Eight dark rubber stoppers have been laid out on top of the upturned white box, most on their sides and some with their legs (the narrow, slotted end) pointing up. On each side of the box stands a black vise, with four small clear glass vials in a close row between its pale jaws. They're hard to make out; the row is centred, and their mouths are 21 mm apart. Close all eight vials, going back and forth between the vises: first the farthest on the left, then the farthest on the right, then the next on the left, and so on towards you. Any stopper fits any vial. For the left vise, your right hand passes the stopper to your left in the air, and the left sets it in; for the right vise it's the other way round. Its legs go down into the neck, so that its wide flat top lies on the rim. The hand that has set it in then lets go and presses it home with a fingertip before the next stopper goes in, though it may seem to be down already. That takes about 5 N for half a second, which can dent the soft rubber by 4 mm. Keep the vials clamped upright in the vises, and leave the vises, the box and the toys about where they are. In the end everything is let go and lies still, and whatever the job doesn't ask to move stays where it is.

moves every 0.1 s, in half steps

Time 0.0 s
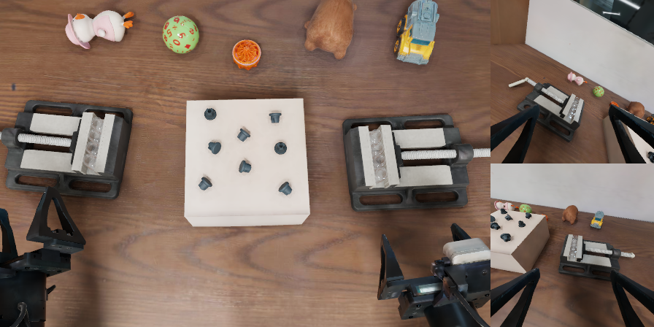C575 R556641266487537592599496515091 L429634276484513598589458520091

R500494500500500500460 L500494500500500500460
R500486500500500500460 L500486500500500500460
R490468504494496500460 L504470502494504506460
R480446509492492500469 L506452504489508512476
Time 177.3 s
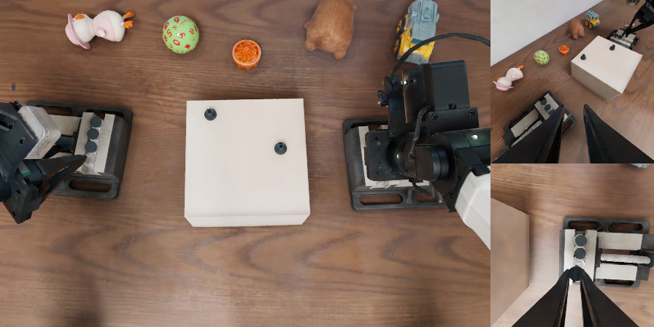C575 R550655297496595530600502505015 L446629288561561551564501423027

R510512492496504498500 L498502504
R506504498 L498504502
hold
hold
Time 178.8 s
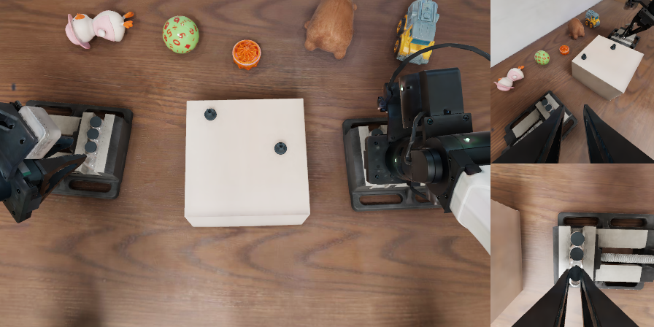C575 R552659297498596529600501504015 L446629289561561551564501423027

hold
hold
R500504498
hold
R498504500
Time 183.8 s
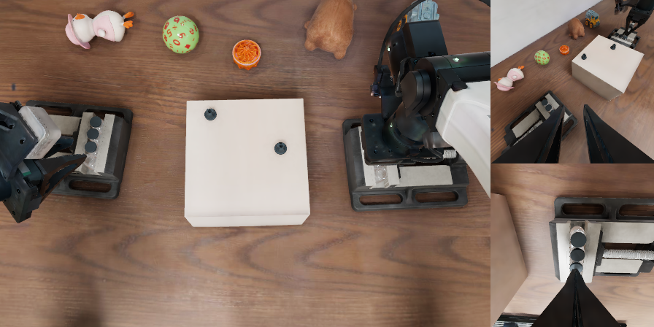C575 R551660298500600500600500503000 L446629289561561551564501423027

R497526486
R497530478
R497532474
R497526476
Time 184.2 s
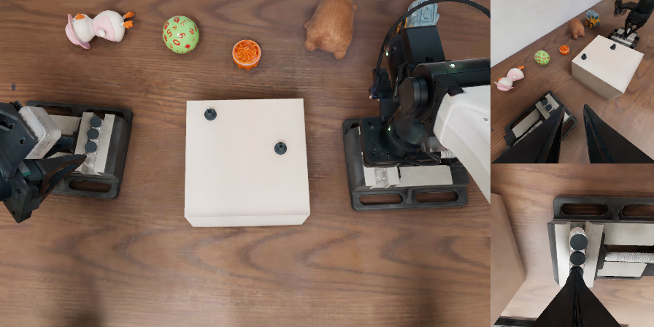C575 R551662298499600500600501503000 L446629289561561551564501423027

R497526476
R497528474
R497528474
R497528474494500500500
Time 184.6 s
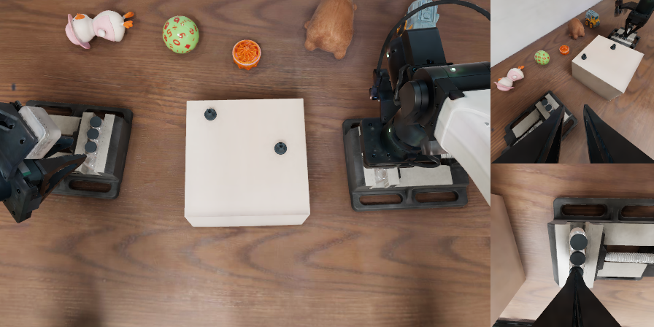C575 R551662298499600502600501503000 L446629289561561551564501423027

R497528474494500500500
R497528474492500500500
R497528474492500500500
R497528474492500500500
R497528474492500500500
R497528474492500500500
R497528474492500500500
R497528474492500500500
R497528474492500500500
R497528474492500500500
R497528474492500500500
R497518480492500500500
R497508484492500500500
R494478490492500500500
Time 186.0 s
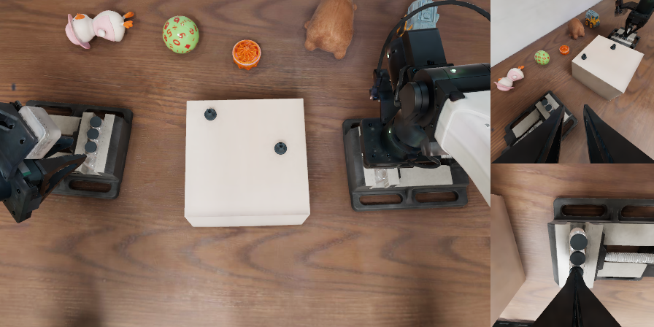C575 R552661297499600501600501503000 L446629289561561551564501423027

R494450496
R476418505510498496500
R460400510526496493500
R424402503547494488521
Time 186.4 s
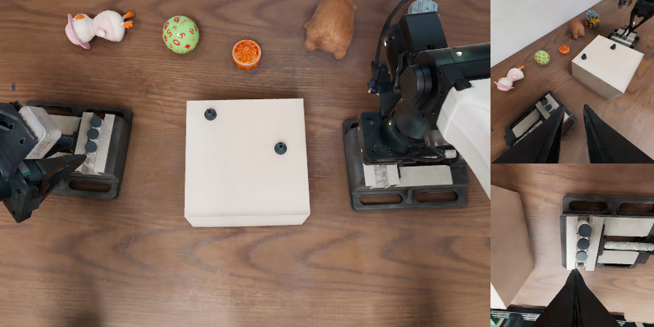C575 R547652296500600502600500506004 L446629289561561551564501423027

R400402504567494485521
R380432493580498492514
R379468477582506498500
R399496470572512505500
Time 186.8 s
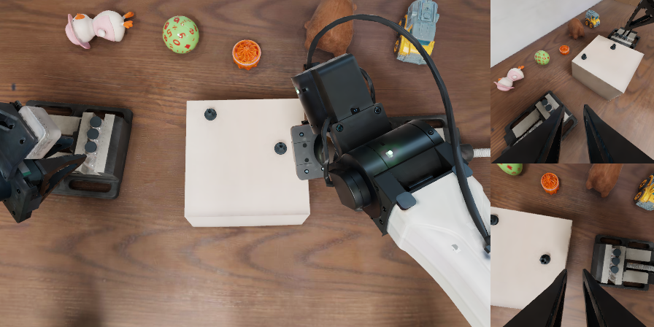C575 R522640298495588547599497515021 L446629289561561551564501423027

R419504472561516513500
R459510484544520512500
R480512489532518509500
R502510494520516505500
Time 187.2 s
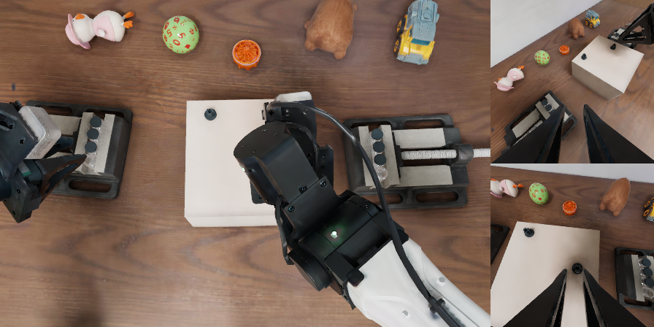C575 R510642297491574567599503511021 L446629289561561551564501423027

R510508492510512500500
R514504493506508498500
R510502492506506500500
R510502490506506498500
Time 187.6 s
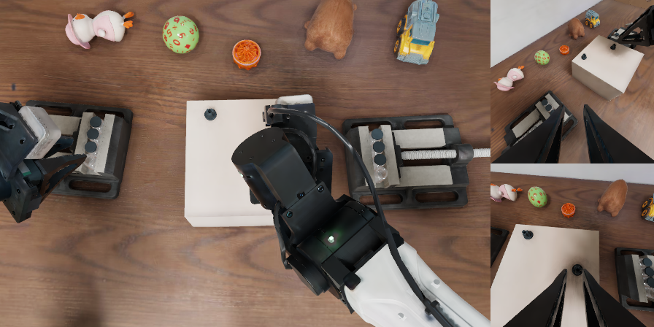C575 R511642297492573568600503509021 L446629289561561551564501423027

R510504490504506498500
R510502490504506498500
R509502488
R506498492
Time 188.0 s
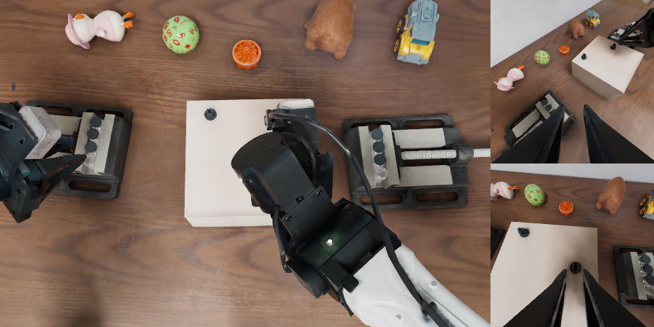C575 R512644296494573568600502507021 L446629289561561551564501423027

R504494496
R502492498
R502496498
hold
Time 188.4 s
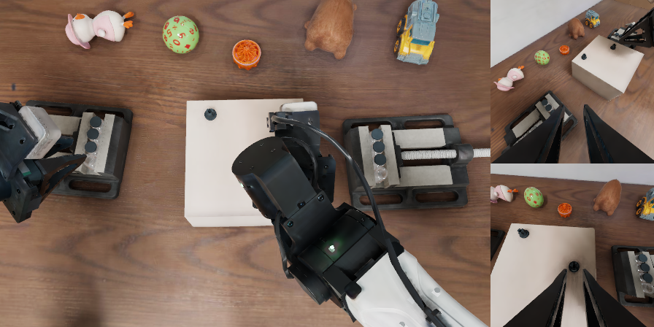C575 R512643296494571570600502506021 L446629289561561551564501423027

hold
hold
R500502502
R500506504
R500514508
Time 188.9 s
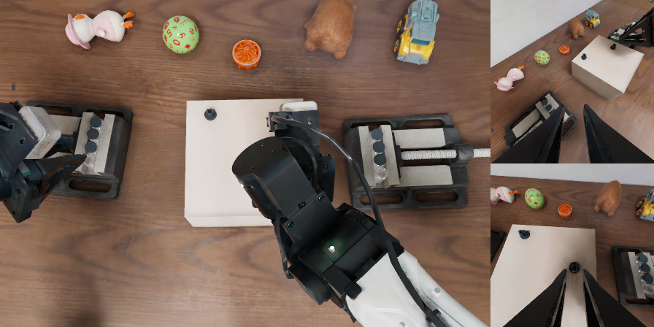C575 R512642296494571570600503506021 L446629289561561551564501423027

R499524512
R501534514
R501546514494498496500
R506548510492498494500
